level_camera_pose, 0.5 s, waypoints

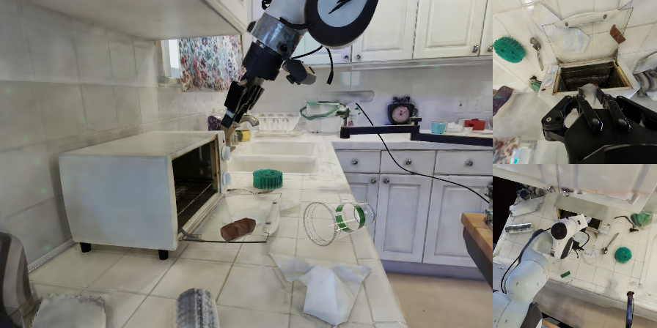R -35 55 641, -50 84 19, -35 0 -94, 38. Camera 301, -1 23 97, 100 3 0
R491514410450584519465500406038

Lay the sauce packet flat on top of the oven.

R469514414439578517473500404000
